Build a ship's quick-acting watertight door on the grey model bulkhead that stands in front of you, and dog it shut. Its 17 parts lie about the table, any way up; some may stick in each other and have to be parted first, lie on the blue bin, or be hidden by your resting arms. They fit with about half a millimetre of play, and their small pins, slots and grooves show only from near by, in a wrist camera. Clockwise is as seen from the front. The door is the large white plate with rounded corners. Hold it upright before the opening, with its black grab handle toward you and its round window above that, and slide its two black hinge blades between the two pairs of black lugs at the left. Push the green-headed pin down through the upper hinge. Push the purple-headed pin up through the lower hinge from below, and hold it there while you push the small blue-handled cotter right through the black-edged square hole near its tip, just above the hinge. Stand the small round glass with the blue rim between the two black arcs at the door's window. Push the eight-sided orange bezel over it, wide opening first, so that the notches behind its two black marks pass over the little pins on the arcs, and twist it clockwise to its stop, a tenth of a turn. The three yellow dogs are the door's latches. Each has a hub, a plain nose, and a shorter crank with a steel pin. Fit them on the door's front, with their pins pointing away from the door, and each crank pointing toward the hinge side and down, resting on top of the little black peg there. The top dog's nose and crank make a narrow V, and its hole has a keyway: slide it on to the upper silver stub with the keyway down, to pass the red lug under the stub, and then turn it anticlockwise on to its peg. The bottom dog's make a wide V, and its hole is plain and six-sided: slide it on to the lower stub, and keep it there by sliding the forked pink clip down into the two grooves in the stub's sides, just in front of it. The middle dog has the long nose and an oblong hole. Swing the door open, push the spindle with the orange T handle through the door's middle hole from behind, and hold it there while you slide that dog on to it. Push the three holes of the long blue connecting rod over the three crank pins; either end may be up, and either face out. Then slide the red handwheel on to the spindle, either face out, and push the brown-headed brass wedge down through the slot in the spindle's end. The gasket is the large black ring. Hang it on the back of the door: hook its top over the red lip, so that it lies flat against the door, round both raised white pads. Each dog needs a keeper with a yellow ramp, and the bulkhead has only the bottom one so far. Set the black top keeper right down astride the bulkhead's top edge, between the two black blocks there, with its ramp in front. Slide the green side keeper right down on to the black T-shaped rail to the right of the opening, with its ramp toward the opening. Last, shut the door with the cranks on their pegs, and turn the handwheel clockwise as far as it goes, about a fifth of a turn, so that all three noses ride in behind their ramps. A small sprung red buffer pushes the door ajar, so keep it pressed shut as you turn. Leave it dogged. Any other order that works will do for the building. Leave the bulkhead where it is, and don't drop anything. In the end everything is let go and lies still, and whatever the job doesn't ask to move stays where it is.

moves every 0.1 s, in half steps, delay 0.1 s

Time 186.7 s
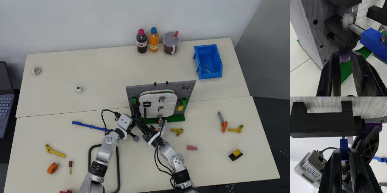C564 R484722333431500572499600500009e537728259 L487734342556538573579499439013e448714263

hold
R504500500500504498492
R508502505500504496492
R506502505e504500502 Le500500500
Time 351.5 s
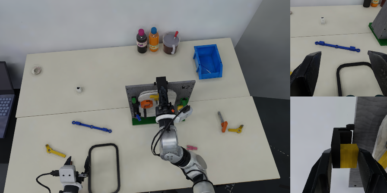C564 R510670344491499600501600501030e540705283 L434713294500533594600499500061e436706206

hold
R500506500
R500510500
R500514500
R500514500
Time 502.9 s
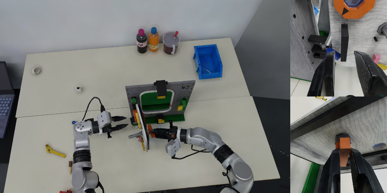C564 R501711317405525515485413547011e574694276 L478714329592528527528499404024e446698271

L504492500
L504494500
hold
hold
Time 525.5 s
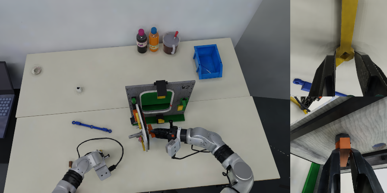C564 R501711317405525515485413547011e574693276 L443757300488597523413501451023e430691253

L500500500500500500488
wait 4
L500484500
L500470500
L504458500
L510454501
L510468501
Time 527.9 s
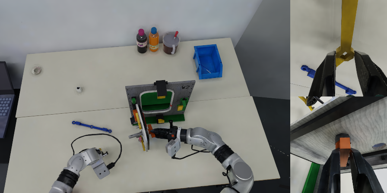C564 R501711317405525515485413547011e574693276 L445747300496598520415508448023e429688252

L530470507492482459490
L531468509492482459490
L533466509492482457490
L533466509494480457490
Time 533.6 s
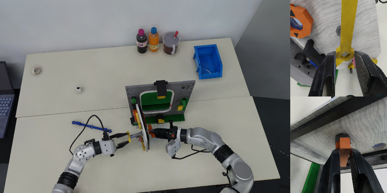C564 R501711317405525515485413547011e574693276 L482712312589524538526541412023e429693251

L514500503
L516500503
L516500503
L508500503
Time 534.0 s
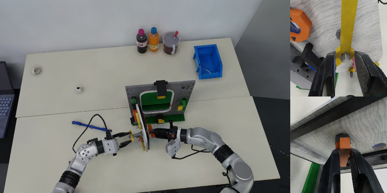C564 R501711317405525515485413547011e574693276 L484712313589524538526541412023e430693252

hold
hold
hold
L508500503
L514500503
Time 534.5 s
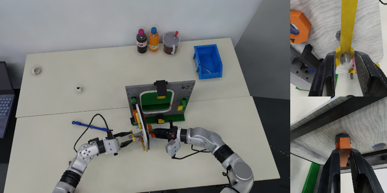C564 R501711317405525515485413547011e574693276 L485712313589524537526540412023e430694253

L518500504
L518500504500498498490
L518500506
L518500506
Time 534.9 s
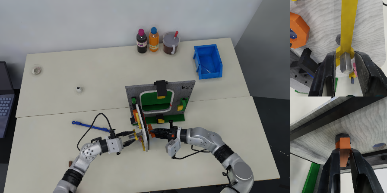C564 R501711317405525515485413547011e574693276 L488712314589524538526540412023e430694254

L512500503
L506500501
hold
hold
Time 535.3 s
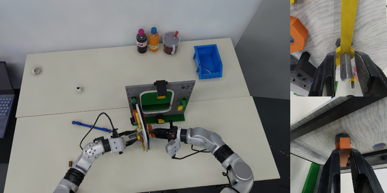C564 R501711317405525515485413547011e574693276 L490712314589523538527540413023e431694255

hold
hold
L506500501
L512500503
L514500503
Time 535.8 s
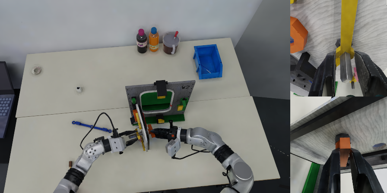C564 R501711317405525515485413547011e574693276 L490712315589524538527540413023e431694255

L514500503
L516500503
L516500503
L510500503
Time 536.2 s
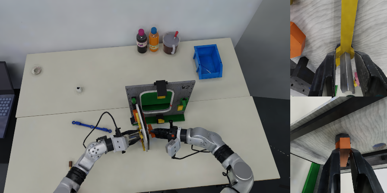C564 R501711317405525515484413547011e574693276 L492712315589524538527540413023e432695256

L504500500
hold
hold
hold
L502500500500500500516
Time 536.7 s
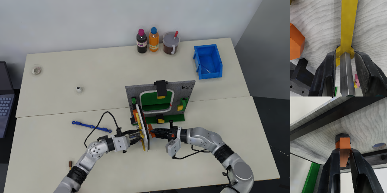C564 R501711317405526516484413547011e574693275 L493712316589524538527540412023e432695256

L500500500500500500516
L498500500500500500511
L496502502
L484498497
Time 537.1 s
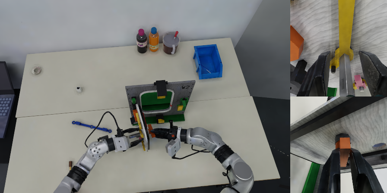C564 R501711317405526516484413547011e574693275 L494712315590523538527540412037e432695256

L473496492
L469494489
L481492492
L486490495
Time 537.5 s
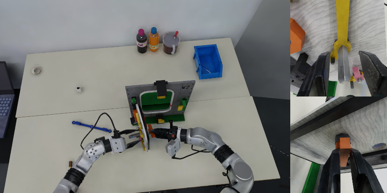C564 R501711317405526516484413547011e574693275 L490713314589525538526541412037e431694254

L484490495
L483492492
L482492494
L483492492
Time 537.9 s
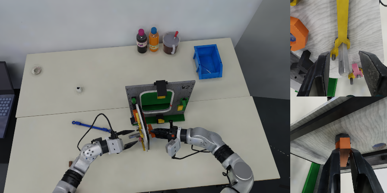C564 R501711317405526515484413547011e574693275 L488712313589525538526541412037e430693253

L484492495
L488494497
L494494499
L494496501
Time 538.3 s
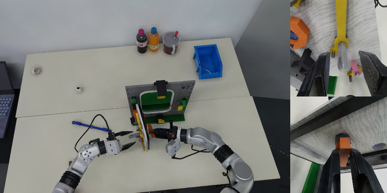C564 R501711317405526515484413547011e574693275 L486711312589524537525541412037e429693252

L494498501
L494498501
L494498501
L496498502
hold
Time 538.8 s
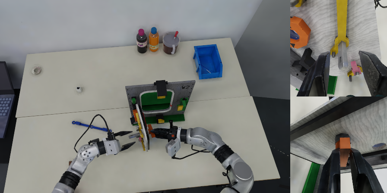C564 R501711317405526515484413547011e574693276 L486711312589524538526541412037e429692251

hold
hold
R500500502492498499491
R500500502484498497491
R502500502478500494491
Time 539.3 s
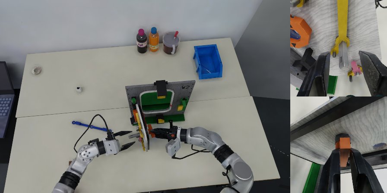C564 R501711317405526514484414549011e574693276 L485711312589524538527540412037e429692251

R500498502478500494491
R500500500484500495491
R502500502492500497491
hold
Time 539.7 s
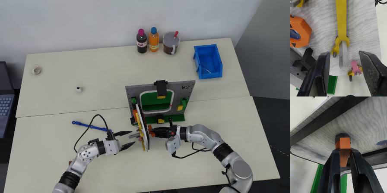C564 R501711317405530511482421558011e573692277 L485711312589524538527540412037e429692251

hold
hold
hold
L482518502492486499500
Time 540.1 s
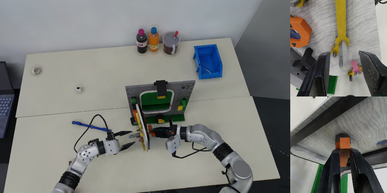C564 R501711317405530511481421558011e573692277 L485711312589524538527540412037e429692251

L461538505484474497500
L453548508480466496500
L457548512480464494500
L457546514482462494500
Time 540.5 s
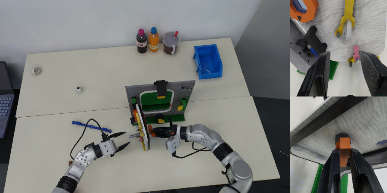C564 R501711317405530511481421558011e573692277 L477717314581526552544532416037e428692247

L455548514482462494500
L453548514480464494500
L453548514480464496500
L451550514480462496500
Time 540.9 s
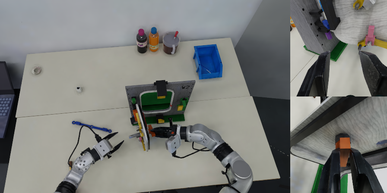C564 R501711317405530511481421558011e573692277 L470724316570529565561523424037e427693245

L449552514480460496500
L451552512480462496500
L451552512480462496500
L451554512480462494500
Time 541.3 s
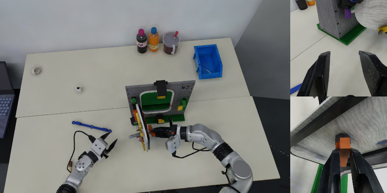C564 R501711317405531511481421558011e573692277 L461732319554535576578514439037e427694243

L449556512478462494500
L465540507484476497500
L469536505486478499500
L472536504486478499500
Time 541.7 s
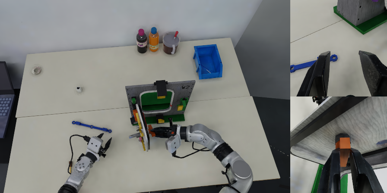C564 R501711317405531511481421558011e573692277 L454739321540541582589506454037e427696244

L472536504486478499500
L480528500490486499500
L484524501492488499500
L486524501492490499500
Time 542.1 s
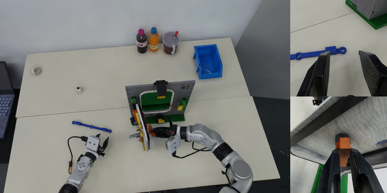C564 R501711317405531511481421558011e573692277 L449743322531545584594502465037e428697244

L486524501492490501500
L486520501492490501500
L488518501494490501500
L490516501494492499500
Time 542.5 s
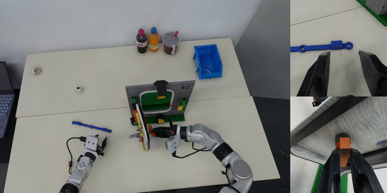C564 R501711317405531511481421558011e573692277 L447746323525548584596500471037e428698245

L490516503494492499500
L492512501496494500500
L498506502
hold
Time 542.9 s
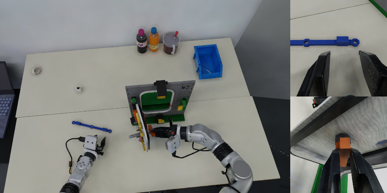C564 R501711317405531511481421558011e573692277 L445748323521550584597499476037e428699245

hold
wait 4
L505512516
L507518529
L502520528
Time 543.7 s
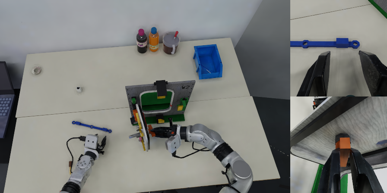C564 R501711317405531511481421558011e573692277 L446748325521549584597498477037e429701247

L494518522
L498516520
L500514520
L499514514
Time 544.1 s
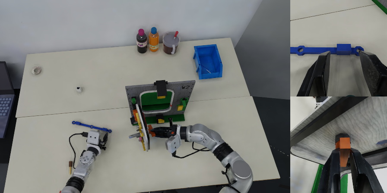C564 R501711317405531511481421558011e573692277 L446751330521549584597498477037e432704251

L499512512
L499508510
L501506512
L501508512
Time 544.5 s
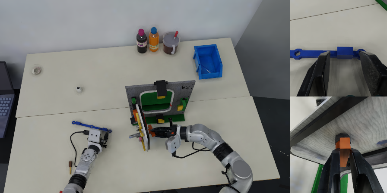C564 R501711317405531511481421558011e573692277 L446753332520549584597498477037e434706253

L499506510
L499504506
hold
hold
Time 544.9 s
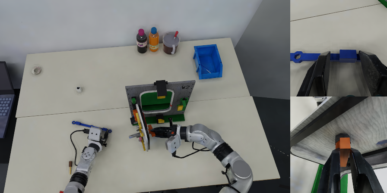C564 R501711317405531511481421558011e573692277 L446754334520550584597499478037e435707254

hold
hold
L502500500502502502472
L500500500502500500472
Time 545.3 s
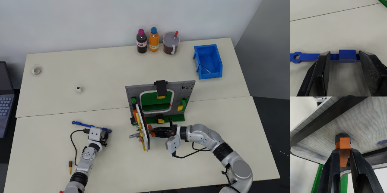C564 R501711317405531511481421558011e573692277 L446754334520550584597499477025e435707254

L500500500502500500484
L500500500500500500489
L498500498500500500489
L498502498500500500489
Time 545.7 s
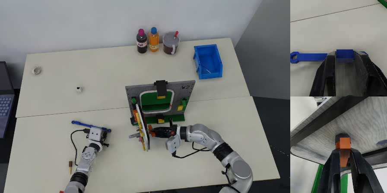C564 R501711317405531511481421558011e573692277 L447754334520549584597500477021e435707254

hold
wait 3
L500484500
L500470500
L504460498
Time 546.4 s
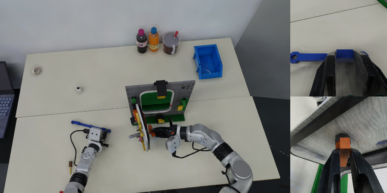C564 R501711317405531511481421558011e573692277 L446753334521550584597500476021e435706254

L506454503
L508466503
L510482503
L506492505
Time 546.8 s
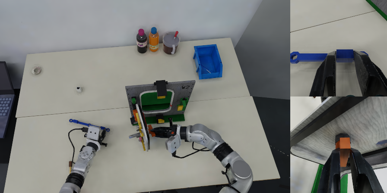C564 R501711317405531511481421558011e573692277 L446747333521550584597501475021e432702253

L504492504
L502492504
L502492504
L502494504
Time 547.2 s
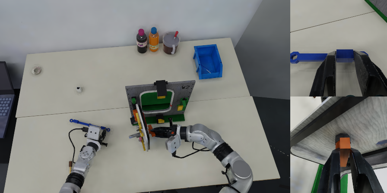C564 R501711317405531511481421558011e573692277 L447747333521550584597500476021e432702253

L502496502
hold
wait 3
L514504479498514502490
L526510458498530504490
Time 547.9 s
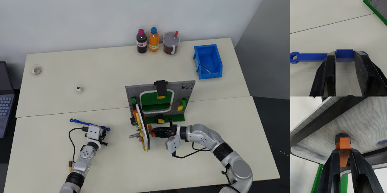C564 R501711317405531511481421558011e573692277 L447746333522550584597500475021e432702252

L541510443498542504490
L547508440498546504490
L549504440498546502490
L548504438498544502490
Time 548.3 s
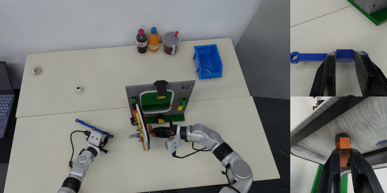C564 R501711317405531511481421558011e573692277 L452746325539551577589500455021e430700249

L548504438500544502490
L546506438500544502490
L548506436498546502490
L546506436498546502490
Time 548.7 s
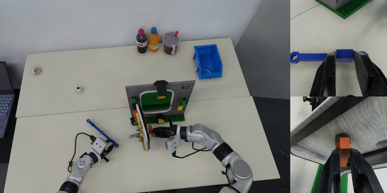C564 R501711317405531511481421558011e573692277 L461746315557551565575500434021e428698246

L544506434498546502490
L544508436498544502490
L528508452498530502490
L524510458498526502490
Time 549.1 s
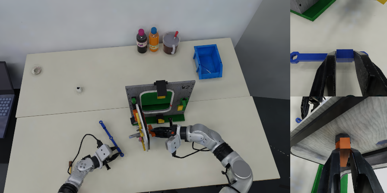C564 R501711317405531511481421558011e573692277 L469745305573551546554500416021e428697245

L522510458496524502490
L524510458496524502490
L519508464496520502490
L512516475498514502490
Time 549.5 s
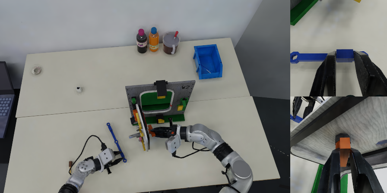C564 R501711317405531511481421558011e573692277 L472745300578551537543499410021e428697245

L508520483498508502490
L503524488
L501528486498504502490
L501528486
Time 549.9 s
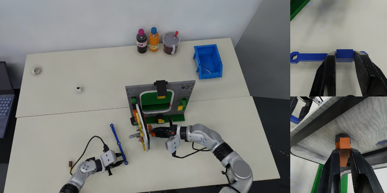C564 R501711317405531511481421558011e573692277 L473747299579551535540500409021e428698245

L501526486498504500490
L501520488
L501516490
L499512490
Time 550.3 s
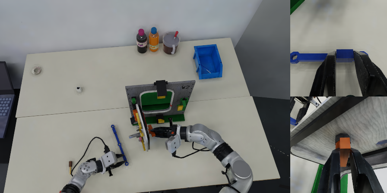C564 R501711317405531511481421558011e573692277 L474749298579551534539500408021e429700245

L499512490
L501510490
L501512490
L501508492
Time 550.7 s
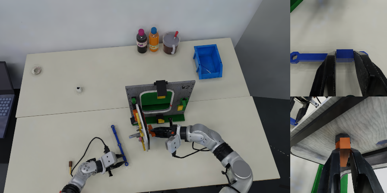C564 R501711317405531511481421558011e573692277 L474750298579551534539500408021e429700245

L501504494
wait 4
L500506500
L500512500
L500512502
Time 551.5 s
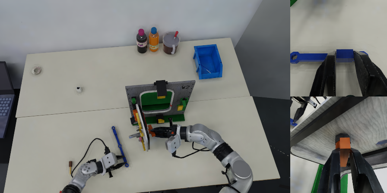C564 R501711317405531511481421558011e573692277 L474751297579551533538499408021e429701245

L498514500
L500514500
L500512500
L498506502
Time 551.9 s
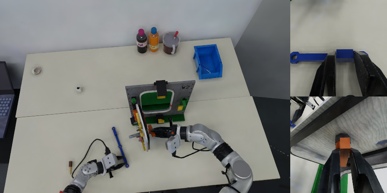C564 R501711317405531511481421558011e573692277 L474753297579551533538499408021e429702245

hold
hold
hold
hold
